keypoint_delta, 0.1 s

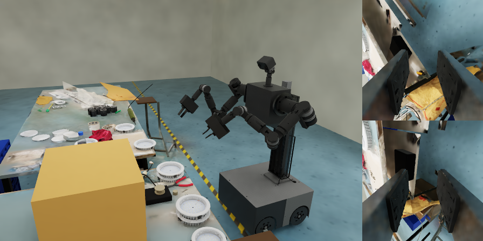R -5 748 2191, -63 71 -32, 62 70 34, 27. L 173 744 1748, -60 70 38, 59 71 -38, 26. Base. Head 0 34. Camera 828, 0 34 94, 100 0 0

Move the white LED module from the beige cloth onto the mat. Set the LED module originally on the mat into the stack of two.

R500500500503503501497497498 L500500500497497502503503499 B510499500
